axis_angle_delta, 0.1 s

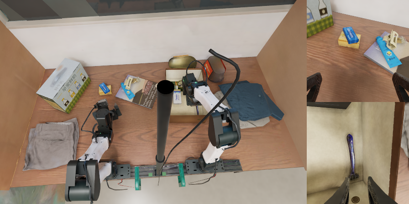R 343 -257 125, 17 -36 -92, -11 -93 34, 24. L 337 266 142, 88 14 -45, 21 -97 11, 94. Camera -104 18 1007, 47 -2 -88, -6 -100 -2

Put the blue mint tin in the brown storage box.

right position: -0.7 -0.8 4.7; rotation: 0.59 -0.63 -0.50 8.2; gripper: 2.6
left position: 3.7 1.2 0.2; rotation: -0.03 0.65 0.76 7.3
